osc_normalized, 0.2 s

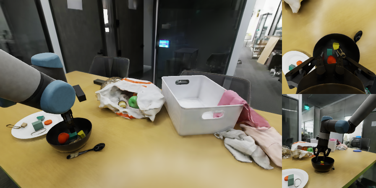R 439 129 73, 11 7 -99, -54 -83 -12, 40. Camera 115 -322 454, 83 34 -44, 37 -93 0

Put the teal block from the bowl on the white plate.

[0.008, 0.006, -0.077, 0.000, 0.000, 0.000, 0.05]
